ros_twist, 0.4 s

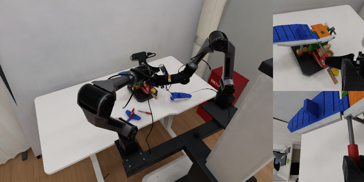R 282 31 174, 60 70 -38, 3 -50 -86, 12. L 228 85 319, 69 -47 -55, -42 -88 22, 17. Camera -392 449 840, 66 -33 -68, -45 -89 0

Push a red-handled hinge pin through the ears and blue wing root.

right_twist: {linear: {x: 0.007, y: -0.004, z: 0.017}, angular: {x: -0.29, y: -0.06, z: -0.07}}
right_gripper: {position: 0.000}
left_twist: {linear: {x: 0.000, y: 0.000, z: 0.000}, angular: {x: 0.00, y: 0.00, z: 0.00}}
left_gripper: {position: 0.016}
